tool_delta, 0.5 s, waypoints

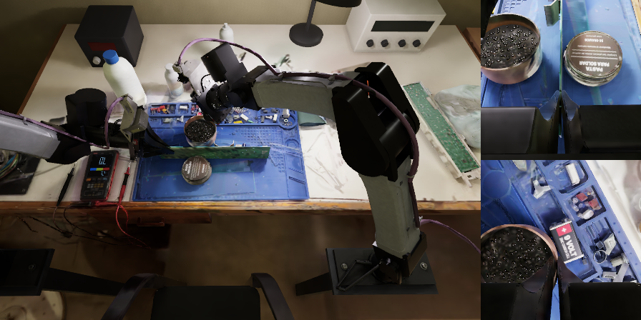R -90 579 461, -62 71 35, 47 -2 88, 4. L -179 582 355, 96 28 3, 2 2 -100, 2. Camera 628, 1 87 49, 100 -1 0

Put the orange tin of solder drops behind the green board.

R495486501500491500496 L500502500500500500498
